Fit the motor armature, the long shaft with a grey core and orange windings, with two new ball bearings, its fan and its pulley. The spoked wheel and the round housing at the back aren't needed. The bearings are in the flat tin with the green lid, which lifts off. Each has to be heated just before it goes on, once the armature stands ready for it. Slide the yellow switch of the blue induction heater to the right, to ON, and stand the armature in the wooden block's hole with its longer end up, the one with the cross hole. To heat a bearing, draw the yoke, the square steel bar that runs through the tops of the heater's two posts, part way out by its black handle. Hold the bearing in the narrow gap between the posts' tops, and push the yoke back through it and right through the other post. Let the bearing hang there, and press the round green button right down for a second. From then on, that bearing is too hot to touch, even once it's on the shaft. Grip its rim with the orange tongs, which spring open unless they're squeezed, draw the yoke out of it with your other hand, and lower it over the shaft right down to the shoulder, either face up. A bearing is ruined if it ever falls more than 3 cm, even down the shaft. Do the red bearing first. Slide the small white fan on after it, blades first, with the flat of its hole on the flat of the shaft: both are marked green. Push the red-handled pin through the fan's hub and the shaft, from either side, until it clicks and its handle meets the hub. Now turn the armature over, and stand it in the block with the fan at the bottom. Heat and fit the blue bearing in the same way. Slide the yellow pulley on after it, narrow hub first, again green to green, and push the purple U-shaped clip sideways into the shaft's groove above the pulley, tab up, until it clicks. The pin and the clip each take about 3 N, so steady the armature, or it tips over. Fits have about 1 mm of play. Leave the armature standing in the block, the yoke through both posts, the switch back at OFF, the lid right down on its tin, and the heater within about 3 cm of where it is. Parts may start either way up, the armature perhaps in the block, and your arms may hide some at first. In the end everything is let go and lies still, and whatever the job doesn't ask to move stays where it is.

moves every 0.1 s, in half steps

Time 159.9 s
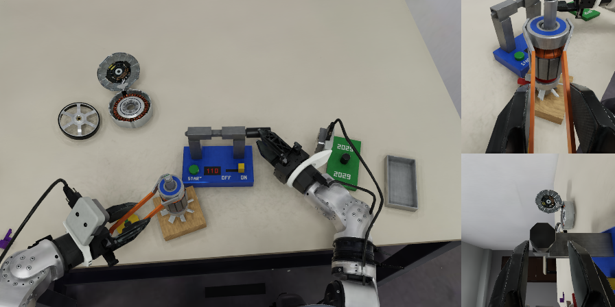C561 R513652340433502574502600499035e546649264 L465647301572537559564500423030e431611230

R516490479
R504490491
R499492498
R500494500
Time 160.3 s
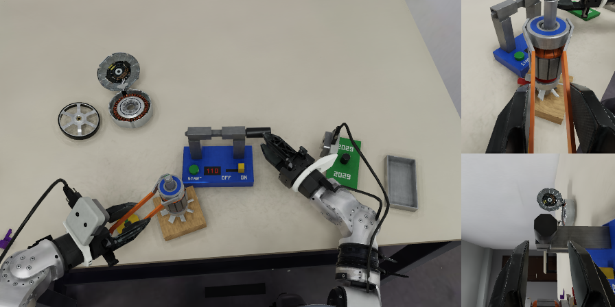C561 R515651338432501574501600500035e546650262 L465647301572537559564500423030e431611230

R498494499
hold
hold
R496500493499498496500 L501500498500500500509
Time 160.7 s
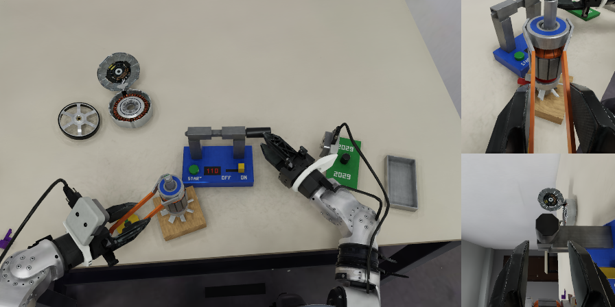C561 R515651338432501574501600500035e546650262 L465647301572537559564500423030e431611230

R491502487498494491500
R482506473498486477491
R477512463497480464491
R473512454504476445494
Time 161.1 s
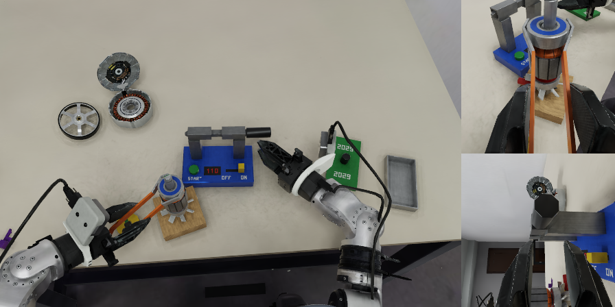C561 R512651334428512568516599499027e547651261 L465647301571537560564500423030e431611230

R470510449507474434500
R475508452515476425500 L500490500
R480506456520478423500 L500478500
R488506466526482422500 L502468501
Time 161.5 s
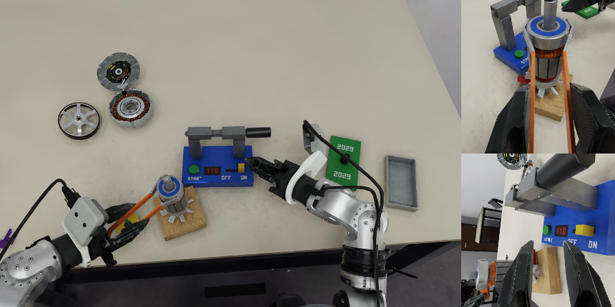C561 R508652326429538560555583512027e548650261 L464646300571538559564500423030e431610229

R491508473531488421500 L503460503
R496510484537492423500 L503468503
R498512493540496426500 L503480503
R500518508546500427500 L503488503
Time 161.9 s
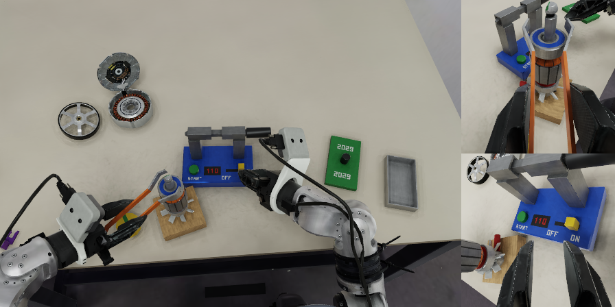C561 R506654323446553565583546531027e549650262 L464643301570538560565500424030e430608229

R502522517549504430500 L503490503
R501530527546506442500 L503490503
R500534533541508455500 L503490503
R500530533530508471500 L503492503
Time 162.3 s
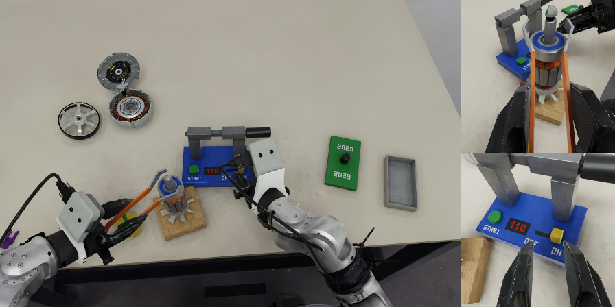C561 R505658326463549579592509538027e551650262 L464642301571538560564500424030e430608229

R503526528522508479500 L501494502
R506514518513506489500
R509508513508504494500
R510500509
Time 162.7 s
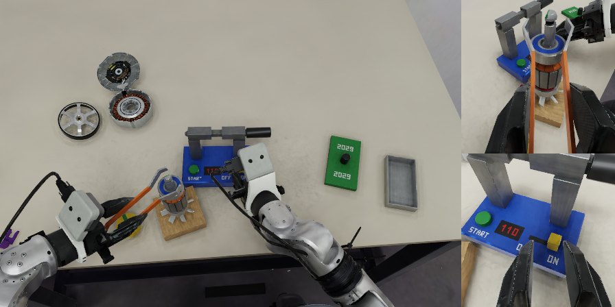C561 R504661328467546583593501537027e552650262 L465642301571537560564500423030e430608229

R511502507
R509502506
R509502506
R509500504
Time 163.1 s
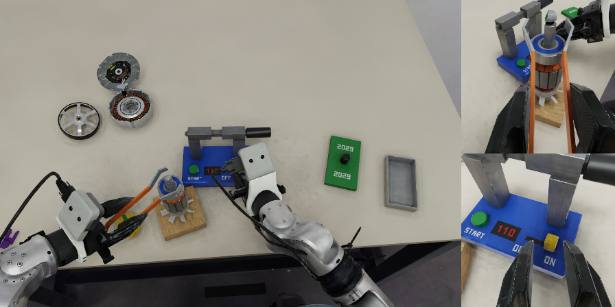C561 R505661329468545583593500536027e552650262 L465642301571537560564500423030e430608229

R505500503
hold
hold
hold
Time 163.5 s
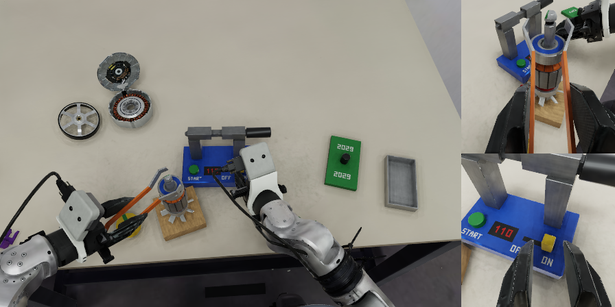C561 R506661329468545584593500536027e552650262 L465642301571537560564500423030e430608229

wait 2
R498508506 L492498492
R497516512 L481494485
R491528520 L461490473500498500500
R485532525 L447486466500494500500
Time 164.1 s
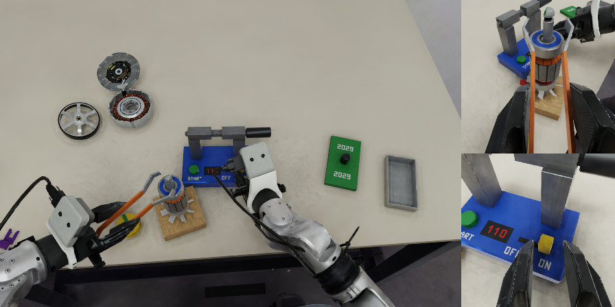C561 R505665332469546583594500535027e551649262 L461641298571537560564500424030e430606226

R476524521 L430492476500484500500
R468512510 L424496491500476500500
R462500503 L418518504499466502500
R461498500 L414538507495462503500
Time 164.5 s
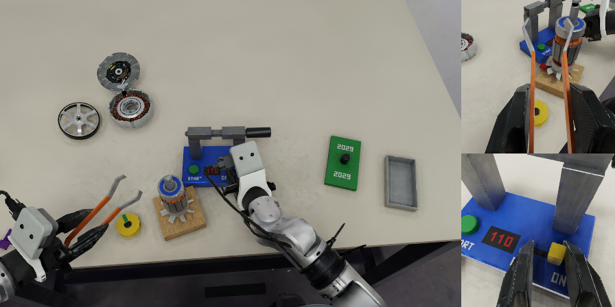C561 R501667333469545584594500534027e547649264 L448641296562538569574500433030e431604224

R459496500 L408576522489450503500
R461498500 L404602537483440504500
R473498499 L398618544476430506500
R486496498 L390622542470426511500
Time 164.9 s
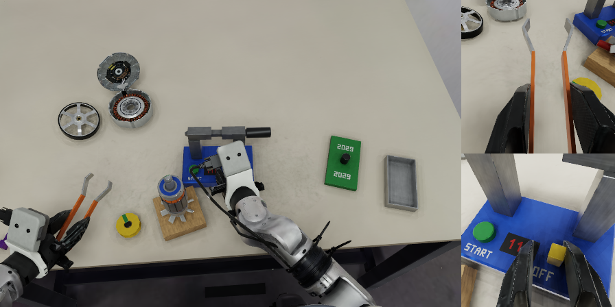C561 R497668334470545584594499534027e544649265 L434657304535545582593496463030e431612227

R490494497 L402596528472436513500
R490494497 L414576513474446514500
R501494498 L440558499481466510500
R511494497 L464552495488480507500
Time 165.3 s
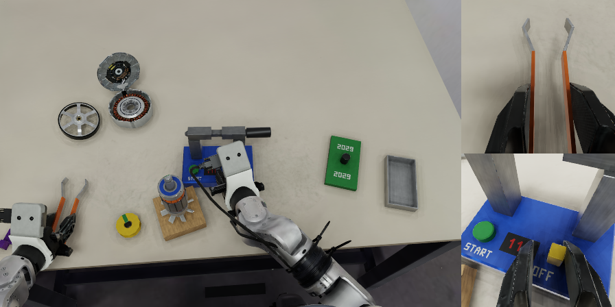C561 R497667334470545584594499534027e544649265 L422670308509556582599498490030e432618233

R513482489 L479544493493492504500
R515474481 L486538492497496505500
R520460478499502502509 L490528491497500505500
R527452476499504502509 L492518490497500505500
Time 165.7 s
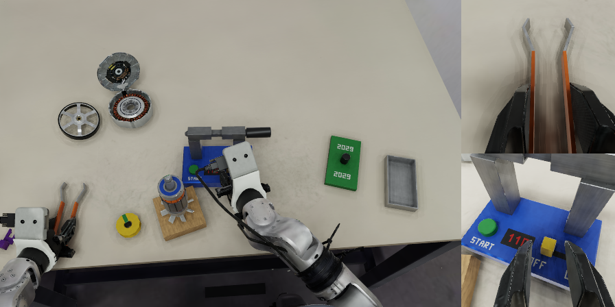C561 R500663331469545584594499535032e547649263 L420674308506557582600498494030e434621235

R552450489499514502506 L494510490
R572450500502520501500 L498508491
R609454512504532501500 L498508491497502503524
R634458516506538502500 L498508491497502503524
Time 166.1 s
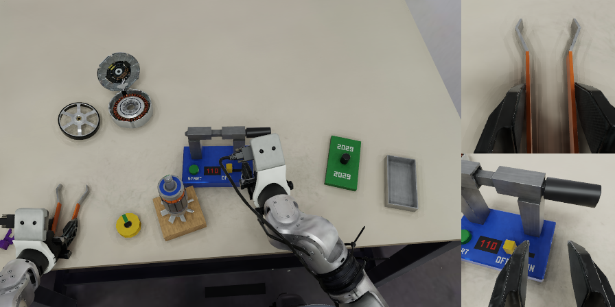C561 R514655331481543588598499521035e551650262 L420675308506557582600499494046e434621235

R654476519506544502500 L497506495497500503515
R658492520508546502500 L499504496
R654520519508546502500 L497502497
R650536520510546503500
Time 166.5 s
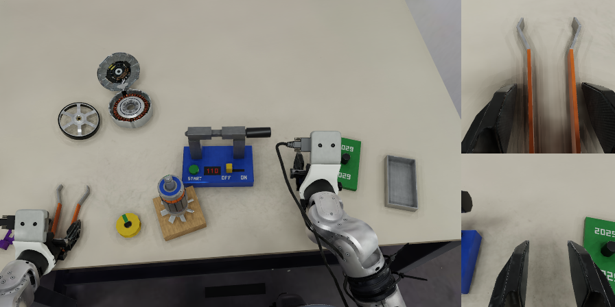C561 R540656334505541591600499495035e558650256 L419675307505558581600500494054e433621234

R629548521508540500500 L500492492
R607550517508532500500 L500482484
R573538513504520499500 L501466471
R552528507503514497500 L505452466503502497500
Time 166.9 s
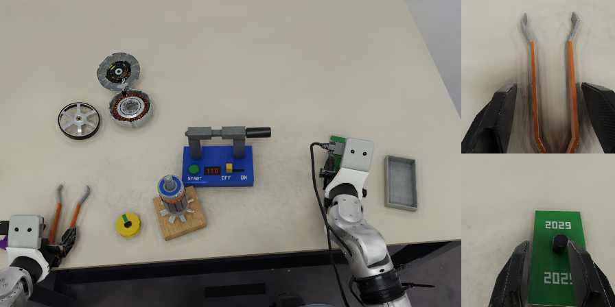C561 R556664337520538590598501478035e560651252 L418672303504560580600502493054e432618231

R528512503503508497500e493504496 L516452479505506495500
R516506500e493504496 L528460495510510494500
R511502499 L556466515514522493500
R511500499 L574466519518530494500
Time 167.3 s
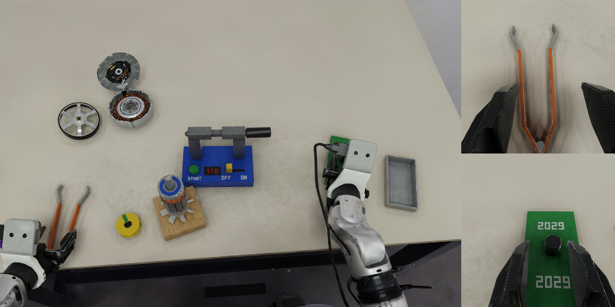C561 R558665337522537590597501476035e559651252 L424667301512556582599500486054e431614227

R509500498 L604476521525544492500
R507500498 L624486516531552492500e507540498
R504500499 L620500508531550492500e512552501
L602504506529544493500
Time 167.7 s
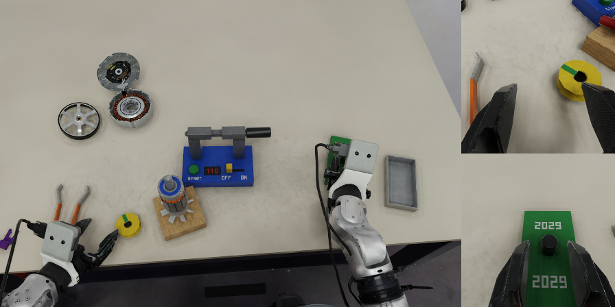C561 R558665337523537590597500475035e559651252 L444667302539542582591497458054e432619226

L565502504521530497500
L541508500515518500500
L519504497508508500500
L511502497
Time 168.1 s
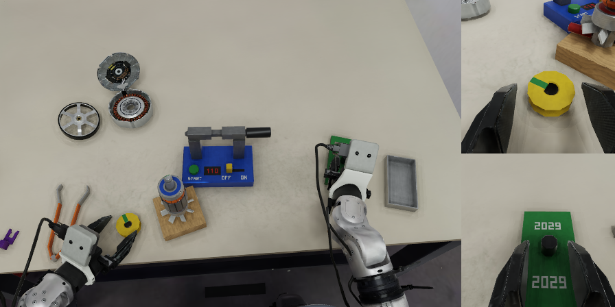C561 R558665337523537590597500475035e559651252 L451667303547535581586501449054e434624228

hold
hold
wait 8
R503506505 L503506505
R504512507 L506512510
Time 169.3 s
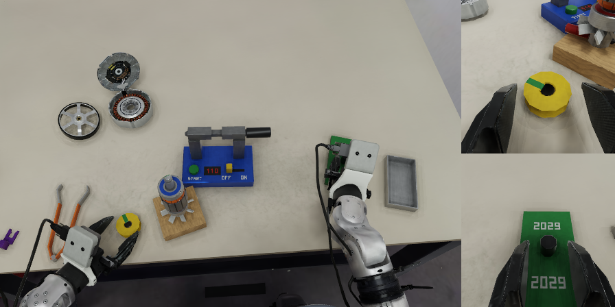C561 R559666337523537590597500475035e559651252 L452668303548534581586500449054e434625228

R504524516 L506524516
R504528524 L506530518
R500528523 L504530516
R500526516 L501524513
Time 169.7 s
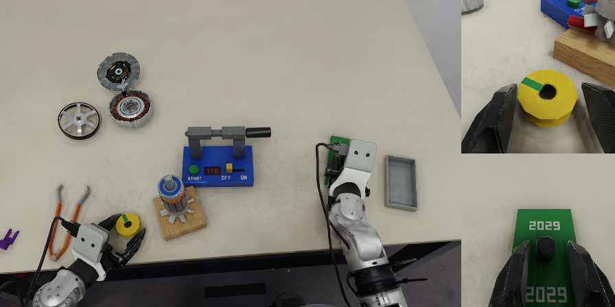C561 R560671340524537590597499475035e559651254 L454672306548534581586500449054e436629231

R496514509 L498514508
R495504505 L497508503
R493498504501498502465
R493498504501498502465
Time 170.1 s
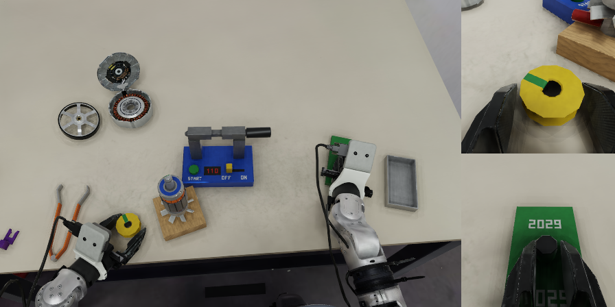C561 R561672341524537590597499475019e558651255 L453674306548534581586501449054e437630232

R493498502499500502478
R493498502499500502485
R495500503499500502485
R496500501499498502485
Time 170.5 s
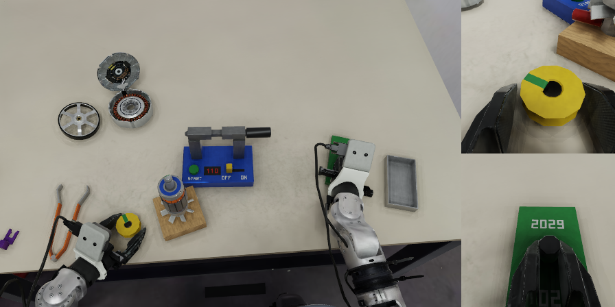C561 R560672341524537590597500475016e558651255 L453674306548535581586501449054e437630232

L500498500500500500460
L502500501500500500460
L500498500500500500460
L500498500500500500460
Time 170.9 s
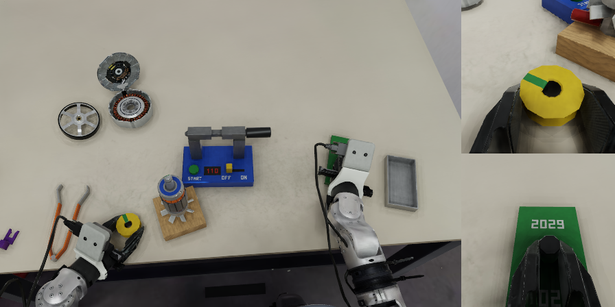C561 R560672341523537590597500475016e558651255 L454674306548535581586501449043e437630232

L500498500500500500460
hold
hold
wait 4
R500488500 L500490500
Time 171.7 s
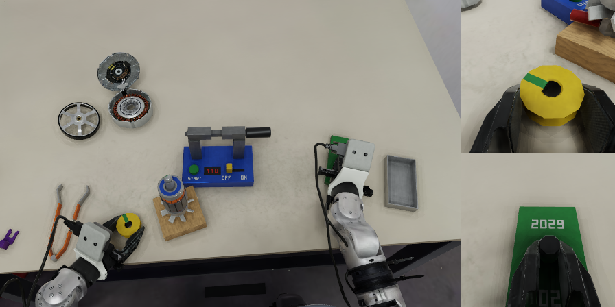C561 R560672341523538590597500475016e558650255 L454673306548535580586501448043e437629232

R500476500 L500480500
R502464501 L499456502499500498490
R502458499 L499436504497500495490
R513458489502502499490 L497400510495498495490
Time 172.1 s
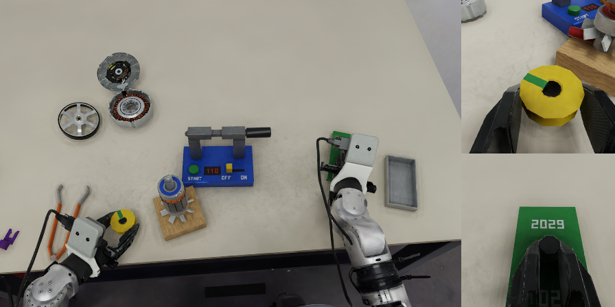C561 R560666341523538590597500476016e560650254 L452666306548537580585501448043e434623230

R524462479503502497490 L503376513495498495490
R550468449504502491490 L515358514499500498490
R571474425505500487490 L529354516500502500490
R570484415506494485490 L547366516502504501490
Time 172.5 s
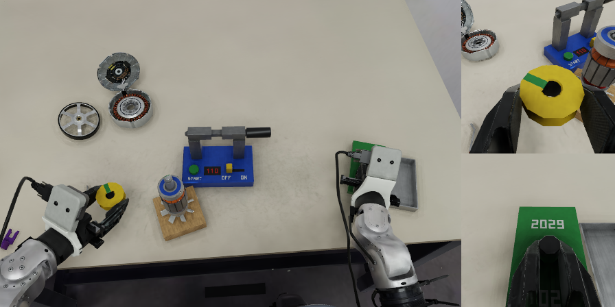C561 R569663330525536590597493475016e566649245 L454641309548538579585503448043e431608228

R558492420508490486490 L558380517
R537498444509492488490 L571414514502504494490
R526500463509494490490 L575436515500502494490
R514494485508498494490 L581466513500502492490
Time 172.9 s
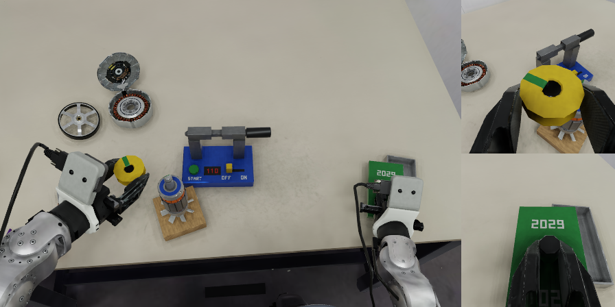C561 R575664321522532592598489481016e570646233 L466626312550536578584502445043e431604230

R513500491 L584484509500500494490
R511500497 L563504504
R511504497 L541512502502498499490e504530517
R512504495 L516518502e502528507
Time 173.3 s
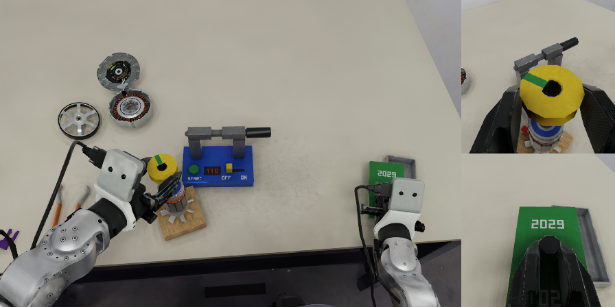C561 R575663320521531593598489481016e570646232 L477628312551536578584499445043e431607235

R512504495 L505516503
R509502496 L496502507506498502490
R507502498 L498496506
R504502499 L498494506
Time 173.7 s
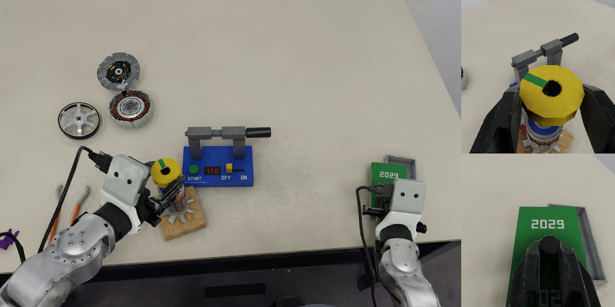C561 R576664320523531592597488480016e570646232 L477630312551536578584500445043e431609235

L499494504
L499494504
L499494504
L499494504
L499496504
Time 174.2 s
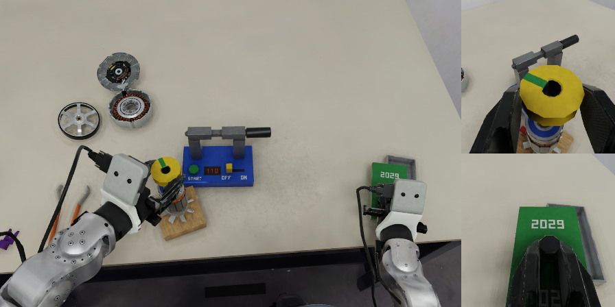C561 R576664320523531592597488480016e570646232 L478629312551535578584500446043e431610235

hold
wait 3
L498502501
L497502503
L497504503500498500490
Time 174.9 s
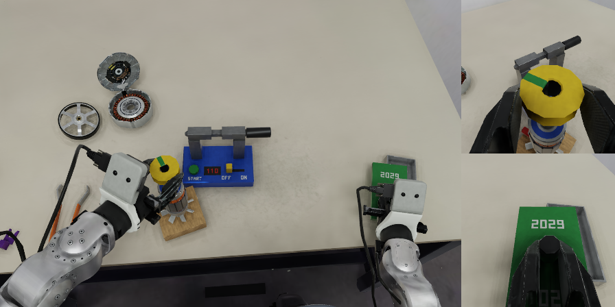C561 R576664320523531592597488480016e570646232 L477630313550535579584500446043e431610235

L497504503
L499508502
L500512500
L502520499
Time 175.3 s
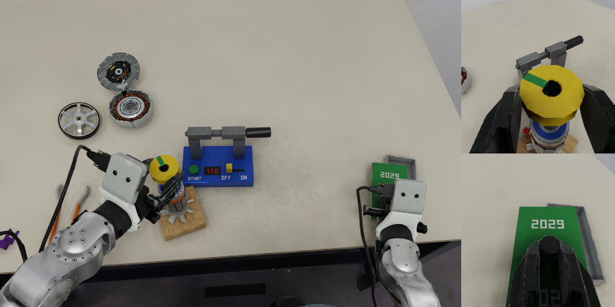C561 R576664320523531592597488480016e570646232 L477631313550535580585500447043e431611235

L501526496
L503532497
L501538496
L502536499
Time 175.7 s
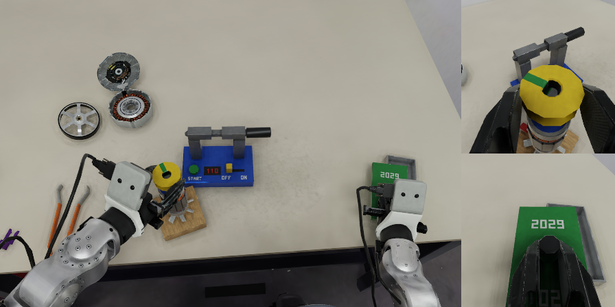C561 R576664320523531592597488480016e570646232 L477636313550535580585500447043e432613235

L501534498
L501522498
L501512498
L502504499
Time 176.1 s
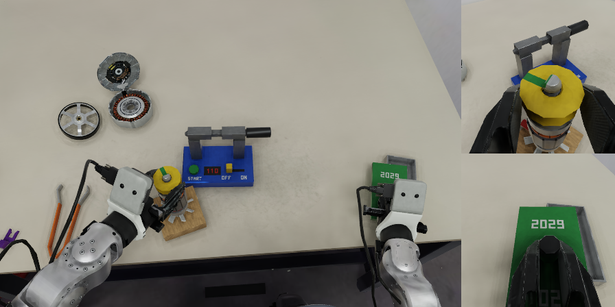C561 R576664320523531592597488480016e570646232 L476639313549534580585501448043e432615235

L502504499
L503504497
L503504497
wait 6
R509502506 L500500500500500500516
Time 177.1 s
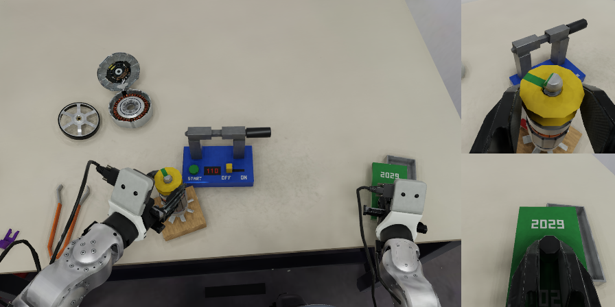C561 R576664320523531592597488480016e570646232 L477639313549535580585500447043e432615235

R517506515 L500498500500500500516
R526508521 L500500500500500500515
R529510524
R531510525
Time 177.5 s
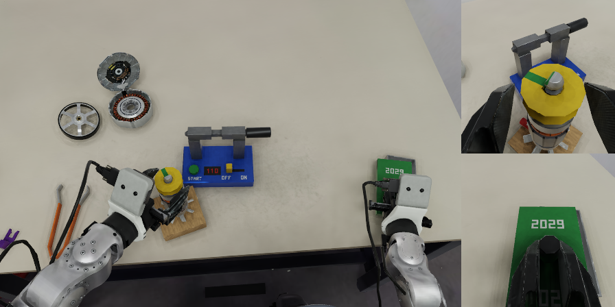C561 R580665324523531592597487480016e571646235 L477639313549535580585501447058e432615235

R531510525
R525508523 L499486498
R519504522 L496472493
R513500520 L487450486501498498500
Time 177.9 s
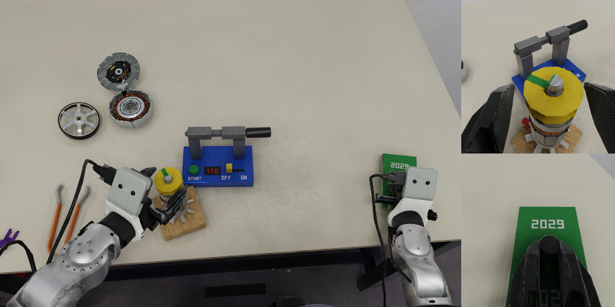C561 R584667327523531592597487480016e572646239 L476637312549535580585502447058e431613234

R510498519 L482434481499496496500
R507500512498500501490 L466438479496484493470
R504502507493500502490 L454448478494476490470
R503502503491500504490 L430474474492458490481
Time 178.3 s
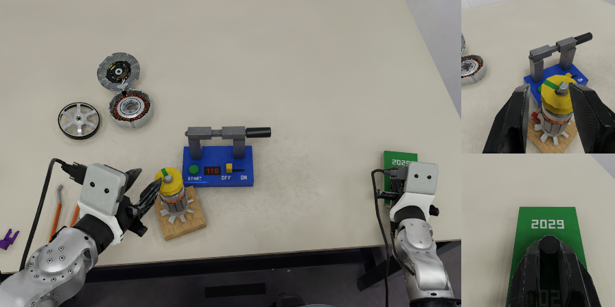C561 R585667329523534591597487481016e572645241 L468628308541537584590499457031e431604227

R501504504491500504490 L411492469492446492500
R503498503 L395522467494432492500
R505498503498500501490 L386542470496424493500
R510496503 L383564480498416491500
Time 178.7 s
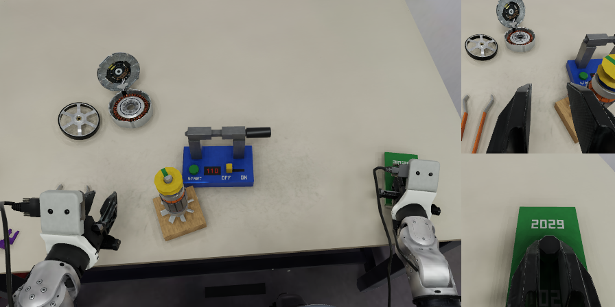C561 R586668329522537590597487481016e573645242 L450633303506540591600495496029e432598220

R512498501 L377576487498414493500
R510500501500502506490 L376582493496412493500
R506502500501502511490 L365582494492410498500
R504504501502502515490 L366580492490410497500
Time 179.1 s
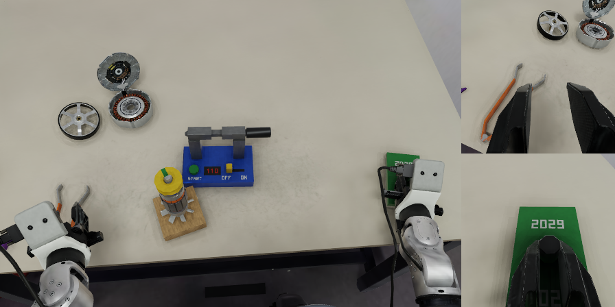C561 R587668329521538590598490481016e573644242 L430647302463544582588489546029e431611224

R502506501504500516490 L364576490490410499500e516594543
R502508501504500516490 L362574481485410500500e523584547
R502508501502500515490 L361570472483410502500
R502508501501502511490 L369558462482420506500
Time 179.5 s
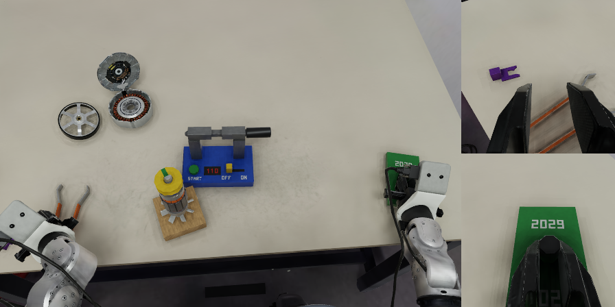C561 R587669329518537591598498481016e573645242 L409660301430551550554492584029e435625233

R502506501498502506490 L388558454482432506500
R500506500 L418542458486452507500
R501506498 L443530467488468505500
R500506500497500503520 L468514479492484506500
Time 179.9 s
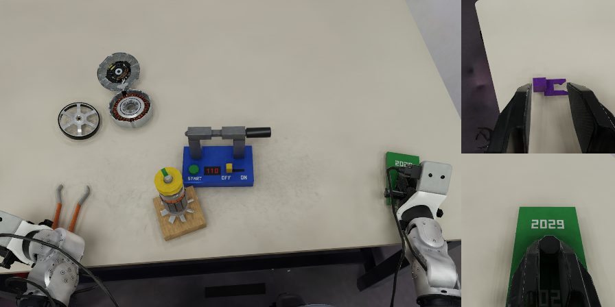C561 R588669329518537591598499481017e573645242 L397667295418552525529499596029e438629240

R501504498497500503520 L486506490495494505500
R501504498499500502517 L495500497
hold
hold
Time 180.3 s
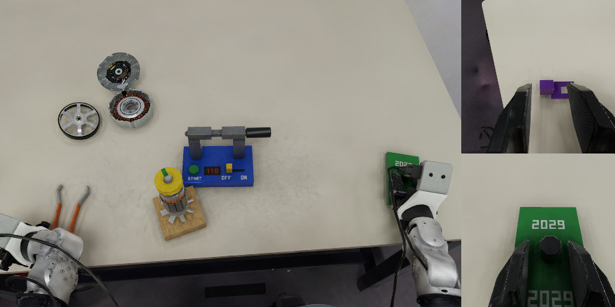C561 R588669329518537591598500481035e573645242 L396668294417552523527501596029e439629240

hold
hold
hold
hold
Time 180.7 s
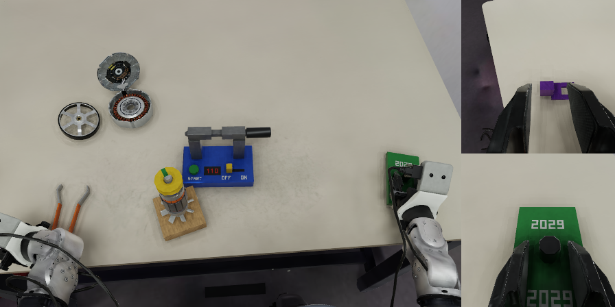C561 R588669329518537591598500481035e573645242 L395668294417551523527502596029e439629240

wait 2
R498500491
R496496483
R490490466
R486484457
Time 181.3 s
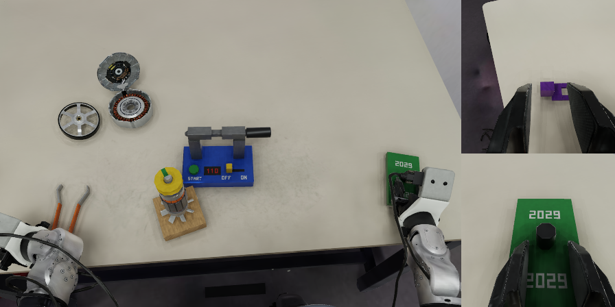C561 R588669325519538591598499480035e573644238 L395667294417551523527502596029e439629240

R486478465
R488476476 Le505510497
R491476494 Le505510497
R493478502506498500500
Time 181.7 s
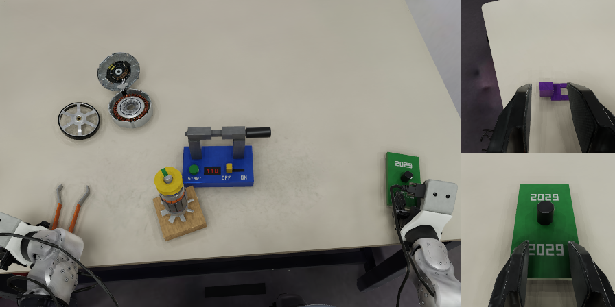C561 R586669319518540590598500480035e573644233 L395667294417551523528502596029e439630240

R496482507506498500500
R496484507
R498482508506498500500
R498482508506500500500
